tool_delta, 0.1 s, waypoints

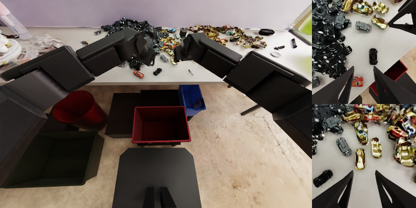R 143 374 506, -12 86 49, 97 1 24, 54. L -28 349 449, 31 87 39, 79 0 -62, 46. Base. Camera 424, 2 87 49, 100 -2 0

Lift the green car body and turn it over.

R497495504500499500501 L500500500500499500501 B500500499
